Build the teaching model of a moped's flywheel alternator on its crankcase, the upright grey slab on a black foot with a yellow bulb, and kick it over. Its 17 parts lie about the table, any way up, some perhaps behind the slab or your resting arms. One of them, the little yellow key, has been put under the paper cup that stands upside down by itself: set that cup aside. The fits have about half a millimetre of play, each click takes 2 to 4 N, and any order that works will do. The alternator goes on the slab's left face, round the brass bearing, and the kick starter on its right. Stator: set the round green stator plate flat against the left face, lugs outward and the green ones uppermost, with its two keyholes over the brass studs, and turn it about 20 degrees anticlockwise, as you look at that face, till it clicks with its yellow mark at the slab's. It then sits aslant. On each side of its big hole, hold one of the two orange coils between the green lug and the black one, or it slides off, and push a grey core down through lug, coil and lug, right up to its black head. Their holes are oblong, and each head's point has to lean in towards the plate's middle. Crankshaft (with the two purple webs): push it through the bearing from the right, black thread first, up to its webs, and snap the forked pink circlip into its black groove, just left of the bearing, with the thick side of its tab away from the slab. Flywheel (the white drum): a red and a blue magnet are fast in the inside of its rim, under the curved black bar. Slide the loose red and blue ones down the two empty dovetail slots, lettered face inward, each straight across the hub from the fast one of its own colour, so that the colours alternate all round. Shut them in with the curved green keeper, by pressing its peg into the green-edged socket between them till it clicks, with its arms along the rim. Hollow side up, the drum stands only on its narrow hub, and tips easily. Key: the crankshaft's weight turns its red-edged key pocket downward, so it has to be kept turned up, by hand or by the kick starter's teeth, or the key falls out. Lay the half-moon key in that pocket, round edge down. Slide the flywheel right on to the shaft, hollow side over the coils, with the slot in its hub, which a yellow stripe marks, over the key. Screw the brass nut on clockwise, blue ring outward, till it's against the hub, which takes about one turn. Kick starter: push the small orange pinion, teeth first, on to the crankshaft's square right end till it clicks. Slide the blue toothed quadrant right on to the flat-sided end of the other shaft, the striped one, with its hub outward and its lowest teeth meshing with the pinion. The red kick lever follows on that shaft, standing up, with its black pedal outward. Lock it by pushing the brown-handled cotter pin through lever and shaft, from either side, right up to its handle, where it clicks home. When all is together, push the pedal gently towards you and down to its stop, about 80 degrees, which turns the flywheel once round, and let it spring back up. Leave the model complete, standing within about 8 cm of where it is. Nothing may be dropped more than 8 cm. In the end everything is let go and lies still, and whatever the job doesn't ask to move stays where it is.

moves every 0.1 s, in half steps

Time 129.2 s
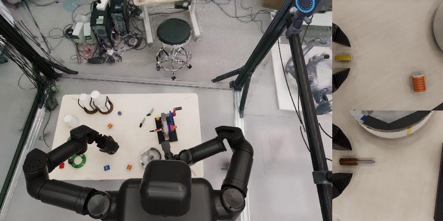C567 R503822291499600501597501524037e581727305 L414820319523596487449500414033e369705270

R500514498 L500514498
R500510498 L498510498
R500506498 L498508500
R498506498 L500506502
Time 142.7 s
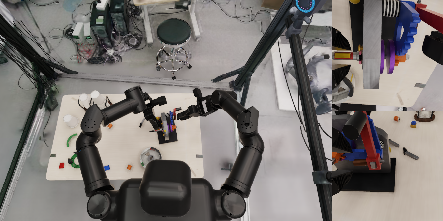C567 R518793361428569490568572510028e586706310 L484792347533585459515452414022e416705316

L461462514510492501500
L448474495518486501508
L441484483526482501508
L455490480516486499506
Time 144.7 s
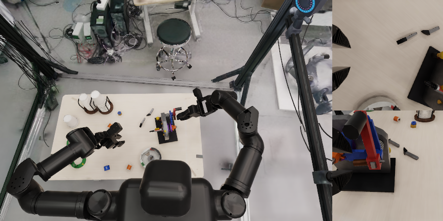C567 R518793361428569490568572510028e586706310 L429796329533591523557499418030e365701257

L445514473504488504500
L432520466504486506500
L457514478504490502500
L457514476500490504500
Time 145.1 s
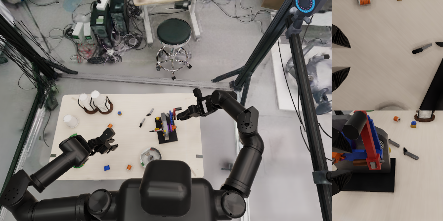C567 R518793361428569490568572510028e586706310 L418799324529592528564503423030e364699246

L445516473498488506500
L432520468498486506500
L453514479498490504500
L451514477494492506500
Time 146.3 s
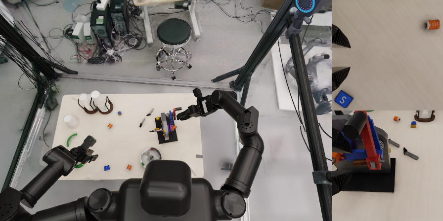C567 R518793361428569490568572510028e586706310 L385806309512597519576504435030e364694234

L441512473490494505500
L429512472490492507500
L451510479492494506500
L451510477492496506500
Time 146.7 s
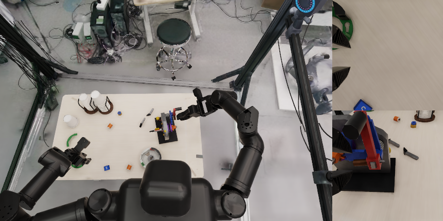C567 R518793361428569490568572510028e586706310 L374809304508599513578502438030e365695232

L441510475490496505500
L432510470490494507500
L451508479492494506500
L461506482494496504500
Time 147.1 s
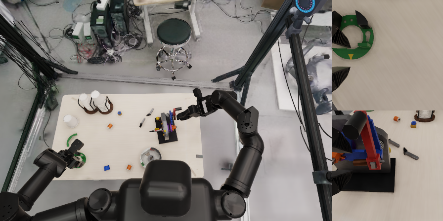C567 R518793361428569490568572510028e586706310 L364810299503600507580502440030e365694232

L463504484494498504500
L463504484494496504500
L471504488494496504500
L476504491
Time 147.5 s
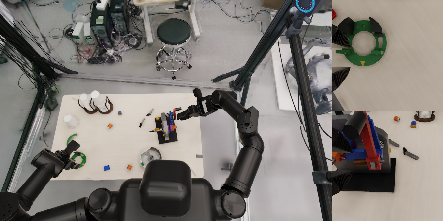C567 R518793361428569490568572510028e586706310 L357811296501600503581501442030e364694233

L482504495
L482502493498500502500
L484502491
L484502491496498502500
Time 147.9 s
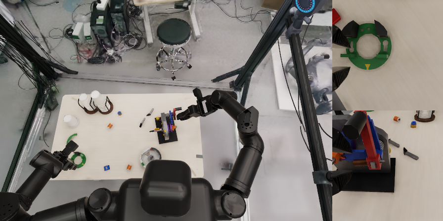C567 R518793361428569490568572510028e586706310 L354811295500600502581501442030e364694233

L484502493
L488502497
L496502500
hold
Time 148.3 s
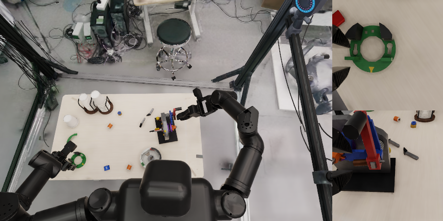C567 R518793361428569490568572510028e586706310 L353812294500600501582501443030e364694233

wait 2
L500508500
L500512500
L500516498
L500516498
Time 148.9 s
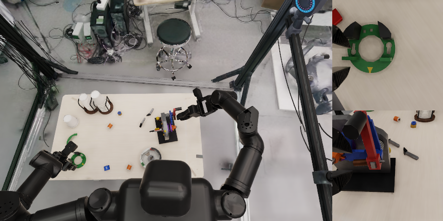C567 R518793361428569490568572510028e586706310 L353814294500600501582501442030e364695234

L500516498498500500500
L500516498
L502514500
L500514498
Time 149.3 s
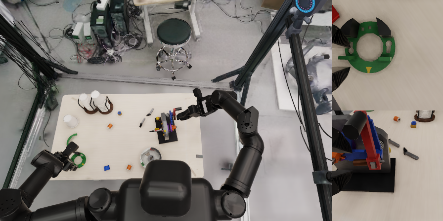C567 R518793361428569490568572510028e586706310 L353817294500600500582500442030e364696236

L500514500
L500516498
L500516500
L500512498
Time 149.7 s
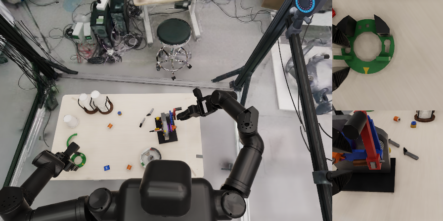C567 R518793361428569490568572510028e586706310 L353820294500600500582500442030e364697238

L500512498
L500514500
L500510500
L498506500
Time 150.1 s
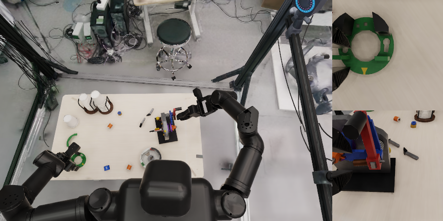C567 R518793361428569490568572510028e586706310 L353822294500600500582500442030e364698239

L498506498
L500506500498500500470
L500502500498500500470
L500500500500500500479
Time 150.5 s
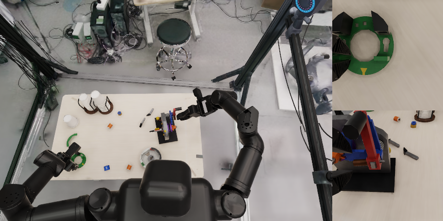C567 R518793361428569490568572510028e586705309 L353823294500600500582500442006e364698240

L498500500500500500495
L498500500500500500495
L500500500500500500495
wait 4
R491474487502500492500 L502490500500500498495
R481450475503502484500 L504480500500500494495
R472430470505502482500 L504474502502500492495
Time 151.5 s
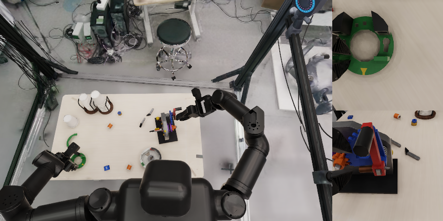C567 R516787358434575492574566509028e591701307 L354820293503600499582497442006e364697238

R466444458507500482500 L514478509505500486495
R461458448507500484500 L521482511507502480495
R459468440503500484500 L521482513507502478495
R474480461503500490500 L508488506503500488495
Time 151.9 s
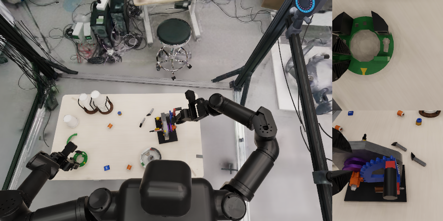C567 R509779349443582496581557511028e597694304 L358817295515599503580489441006e364696236

R472488462503500490500 L520490509503500486495
R467494452505504484500 L539488514505500478495
R451490435505502484500 L547484519507500476495
R470494454503500490500 L526490509503500486495
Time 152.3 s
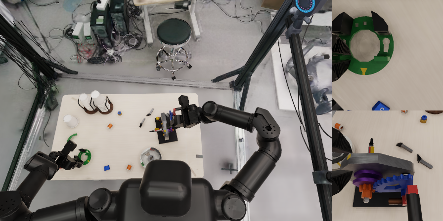C567 R502777340451587500587549511028e598692303 L366815298529596505578480440006e364696235

R476508463503500486500 L533490514503500486495
R474518465505504480500 L555486521505502478495
R463520446503500478500 L569484526507502474495
R480514467503500486500 L569486526505502478495
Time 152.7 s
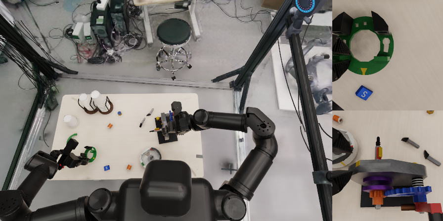C567 R497780334462593504592537510028e594691306 L377812301542590508574471439006e364697236

R493504486 L567486524505502480495
L573484526505502478495
Re506518496 L547490517503502486495
Re506520496 L547492517505502486495
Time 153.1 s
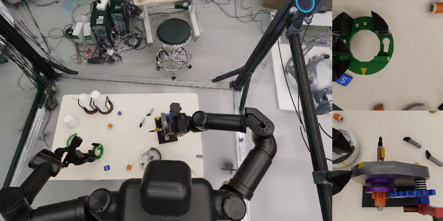C567 R497780333464593504593536511028e594692306 L388810306553584510569464437006e364698238

L561490521505500482495
L571488524505502480495
L547490517503502488495
L547492517503502488495
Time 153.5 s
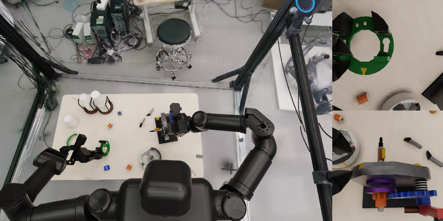C567 R497780333464593504593536511028e594693306 L400808309562577512564458436006e364699241

L559490521503502484495
Re504516498 L573488526505502480495
Re504518496 L547492517505500488495
L547494515503502488495
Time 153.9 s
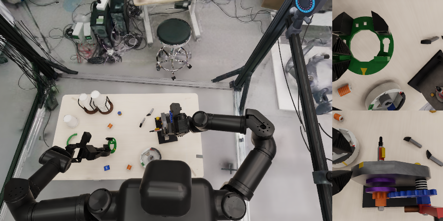C567 R497780333464593504593536510028e595695306 L411806313570570514559454434006e364701245

L559492519503502484495
L571490524505502482495
L543496512503500488495
L547496513503502486495
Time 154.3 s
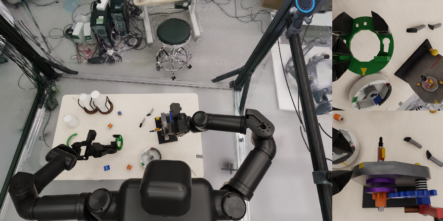C567 R497780333464593504593536510028e595696305 L422804317577562515554449433006e364703251

L559494517503502484495
Re504516498 L571492522503502482495
Re504518496 L545494512503502488495
L543496512503502486495
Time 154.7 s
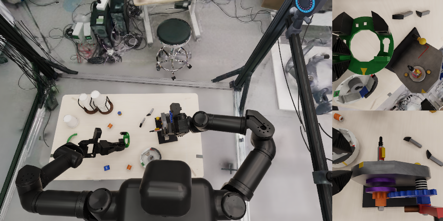C567 R497780333464593504593536510028e595698305 L434803321584553516547445431006e365706257

L557496519503500482495
L571496522505502478495
L545498512503502486495
L543500510503502484495
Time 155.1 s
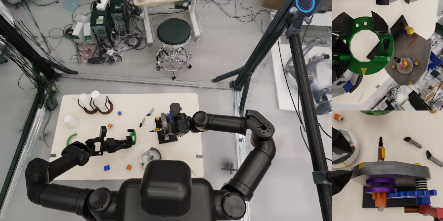C567 R497780333464593504593536510028e595698305 L445801325590541516539442429006e368711265

L557496519505502478495
L567498518505502476495
Re502514498 L563502519506502470495e539548560
Re502516496 L565504520508502464495e551564563
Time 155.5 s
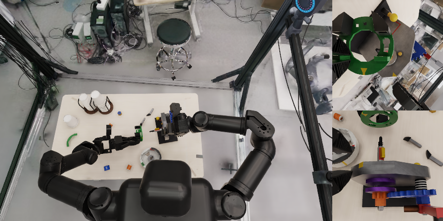C567 R497780333464593504593535511028e596699305 L459800330596520517526439425006e374720274

L553512513508504468495
L540514508506504470495
L534512508503502480495
L536510506503500488495
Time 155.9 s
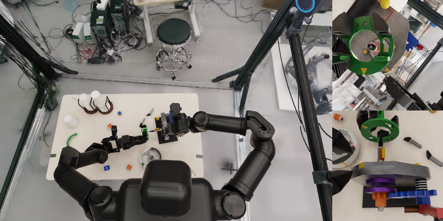C567 R497780333464593504593536510028e596700305 L468802331599502515513438423006e384731281

L534502508502500494495
L536500508
L536498508
L540496506
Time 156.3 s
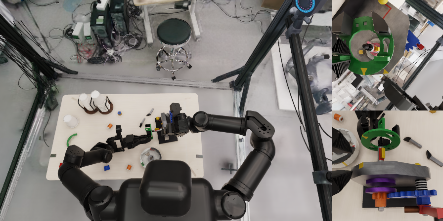C567 R497780333464593504593536510028e596700305 L474802333599501516513438423006e387734283

Re502514498 L540496506
Re502516496 L540496508
L536496508
L532494506
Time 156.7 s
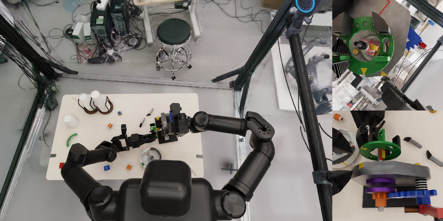C567 R497780333464593504593536510028e596702304 L482802334599501515513438423006e390735285

L526496505
L516496503
L512496503
L512498505
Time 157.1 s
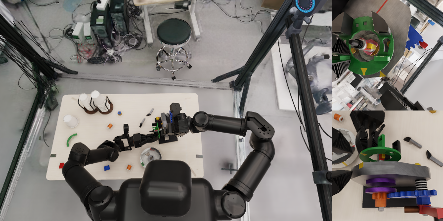C567 R497780333464593504593536510028e596702304 L485802334599501515512438423006e391736286

L516496505
L516496505
L516498505
Re502512498 L512498503
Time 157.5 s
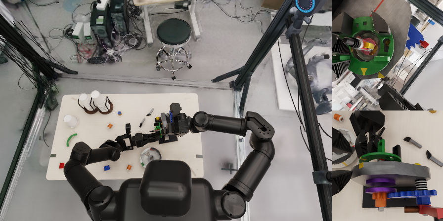C567 R497780333464593504593536511028e596702304 L488802335599501515512438423006e392737287

Re502512498 L506498502
hold
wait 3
L504498502
L508498502
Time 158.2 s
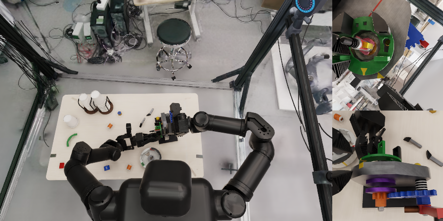C567 R497780333464593504593536510028e596703304 L489802335599501515512438423006e393737288

L508498502
L508498500
L506500500
L506498500
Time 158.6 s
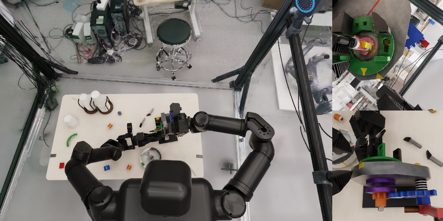C567 R497780333464593504593536510028e596703304 L490802335599501515512438422006e393737288

L506498500
L506500500
L506498500
L506500500
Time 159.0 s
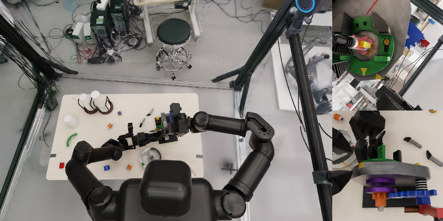C567 R497780333464593504593536510028e596703304 L491802335599500515512438422006e394737288

L504500500
L506500500
L506500500
L506500500
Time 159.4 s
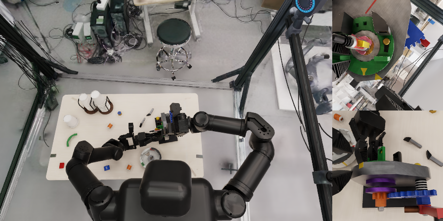C567 R497780333464593504593536510028e596703304 L492802336599500515512438422006e394737289

L504500500
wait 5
L502498500496498500495
L502496498492498500495
L500494498486500497495
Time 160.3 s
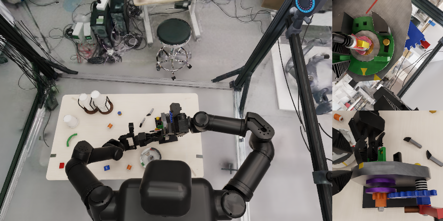C567 R497780333464593504593536510028e596703304 L492801336599501516512435425006e394737289

L500492498480500497495
L500492498478500497495
L500492498478500497495
L500492498480500497495
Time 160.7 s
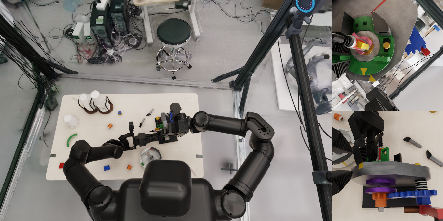C567 R497780333464593504593536510028e596703304 L492800335599501516511424435006e392734289

L500492498480500497495
L500492498482500497495
L500494500486500497495
L500494500488500497495
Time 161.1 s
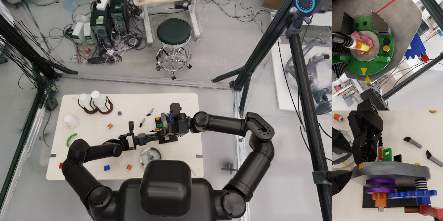C567 R497780333464593504593536510028e596703304 L492799335599501516509417445006e391733289

L500494500488500497495
L500496500488500497495
L500496500490500497495
hold
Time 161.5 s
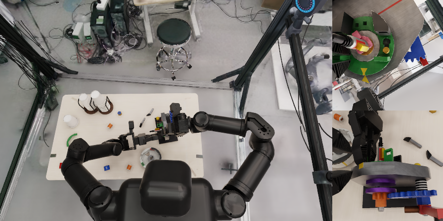C567 R497780333464593504593536510028e596703304 L492798335599500515508413450006e391732290

hold
hold
hold
L500498500500500500516
L500498500500500500517
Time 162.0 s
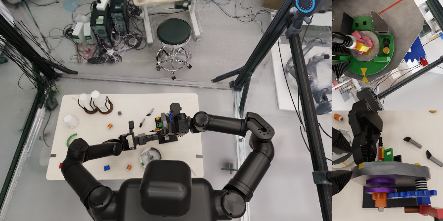C567 R497780333464593504593536510028e596703304 L493798335599500515508413451012e391732290

L498498500500500500514
L498500500500500500506
hold
hold
